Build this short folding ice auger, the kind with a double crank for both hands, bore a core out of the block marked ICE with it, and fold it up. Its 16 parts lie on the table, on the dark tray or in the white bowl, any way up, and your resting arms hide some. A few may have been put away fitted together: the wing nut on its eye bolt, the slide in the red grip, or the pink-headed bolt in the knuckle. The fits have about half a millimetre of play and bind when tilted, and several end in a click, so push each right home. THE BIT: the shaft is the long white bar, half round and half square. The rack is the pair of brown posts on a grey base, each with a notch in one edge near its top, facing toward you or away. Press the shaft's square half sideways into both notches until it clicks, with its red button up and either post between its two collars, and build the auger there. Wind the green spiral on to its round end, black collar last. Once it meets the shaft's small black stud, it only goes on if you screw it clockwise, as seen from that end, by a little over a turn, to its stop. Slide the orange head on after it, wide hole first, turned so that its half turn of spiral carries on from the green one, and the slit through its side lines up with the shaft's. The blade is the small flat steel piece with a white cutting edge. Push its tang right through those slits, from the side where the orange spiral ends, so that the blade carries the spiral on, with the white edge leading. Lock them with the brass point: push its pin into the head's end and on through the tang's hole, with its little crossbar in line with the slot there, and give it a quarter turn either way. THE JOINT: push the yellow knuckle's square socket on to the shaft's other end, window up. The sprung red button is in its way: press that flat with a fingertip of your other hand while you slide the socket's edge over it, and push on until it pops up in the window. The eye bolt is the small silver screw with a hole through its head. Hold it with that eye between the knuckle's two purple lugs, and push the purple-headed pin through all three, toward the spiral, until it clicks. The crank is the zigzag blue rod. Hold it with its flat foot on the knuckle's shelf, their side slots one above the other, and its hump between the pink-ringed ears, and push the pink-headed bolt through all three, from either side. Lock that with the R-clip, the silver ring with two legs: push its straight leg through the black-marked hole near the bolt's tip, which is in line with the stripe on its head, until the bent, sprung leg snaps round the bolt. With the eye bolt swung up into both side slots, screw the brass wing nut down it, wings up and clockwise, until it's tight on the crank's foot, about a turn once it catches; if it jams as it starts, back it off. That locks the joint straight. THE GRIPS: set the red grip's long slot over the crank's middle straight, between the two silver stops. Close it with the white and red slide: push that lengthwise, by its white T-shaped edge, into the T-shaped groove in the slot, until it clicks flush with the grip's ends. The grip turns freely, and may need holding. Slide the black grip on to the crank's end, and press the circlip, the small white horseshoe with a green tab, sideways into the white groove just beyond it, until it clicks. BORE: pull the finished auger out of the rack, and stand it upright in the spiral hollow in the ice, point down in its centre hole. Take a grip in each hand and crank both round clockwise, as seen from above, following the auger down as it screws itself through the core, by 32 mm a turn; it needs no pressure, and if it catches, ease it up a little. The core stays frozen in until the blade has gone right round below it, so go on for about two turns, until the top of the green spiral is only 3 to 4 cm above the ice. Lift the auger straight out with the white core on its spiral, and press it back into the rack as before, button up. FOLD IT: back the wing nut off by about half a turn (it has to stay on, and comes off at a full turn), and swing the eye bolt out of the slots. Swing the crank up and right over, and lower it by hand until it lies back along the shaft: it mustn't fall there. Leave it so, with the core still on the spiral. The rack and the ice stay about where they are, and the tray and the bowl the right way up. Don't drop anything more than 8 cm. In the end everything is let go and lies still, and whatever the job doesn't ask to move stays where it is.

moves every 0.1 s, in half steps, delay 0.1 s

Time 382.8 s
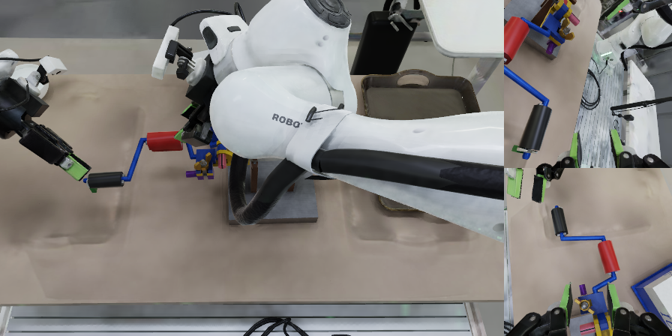C559 R480647362444582515522497598042e589580261 L438658343567561458526427436035e388579260

R596456519501514506500 L597490534530522528500
R600468522501514506500 L596490536532524528505
R601476526502514507500 L598490536532524530505
R603492533501512504500 L600490538530522530505
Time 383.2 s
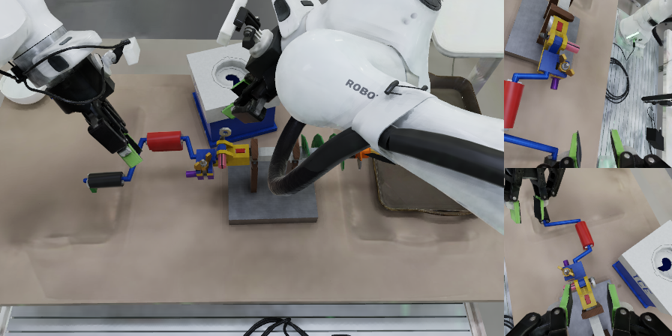C559 R501639368442579522533497594042e592580249 L459655350545582465525451416040e393579262

R603494533501510504500 L599490540530522528500
R603496535501510506500 L596490538531522526500
R603494535501512506500 L596490538532522528500
R601496533501512504500 L598490538532522528500
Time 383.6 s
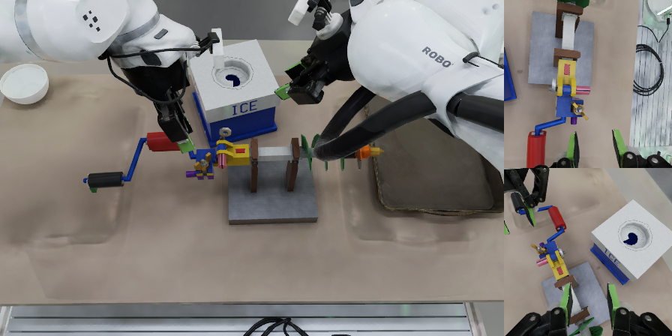C559 R520638375441576528540498591042e595580245 L478654356525594479518474405041e401580268

R601494535501512504500 L600490538530522528500
R601494533501510506500 L575516530523516522500
R603494535501510506500 L552540523517510516500
R603494535501512506500 L528568513510506509500
